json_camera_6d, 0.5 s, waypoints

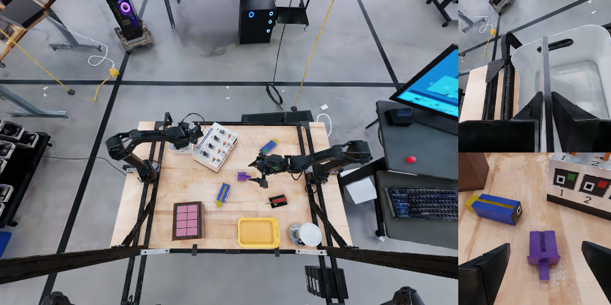R 114 107 1000, -81 22 54, 2 -91 41, 71. L -279 -112 1081, -31 -33 89, 90 20 38, 6. Camera 1054, 0 -40 -91
{"right": {"position": [0.114, 0.107, 1.000], "rotation": [-0.586, -0.343, -0.734, 0.025, -0.913, 0.407], "gripper": 0.071}, "left": {"position": [-0.279, -0.112, 1.081], "rotation": [0.303, -0.924, -0.235, 0.902, 0.198, 0.385], "gripper": 0.006}}

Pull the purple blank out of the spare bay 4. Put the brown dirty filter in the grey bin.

{"right": {"position": [0.114, 0.107, 1.000], "rotation": [-0.586, -0.343, -0.734, 0.025, -0.913, 0.408], "gripper": 0.072}, "left": {"position": [-0.279, -0.110, 1.088], "rotation": [0.303, -0.924, -0.235, 0.902, 0.197, 0.384], "gripper": 0.030}}
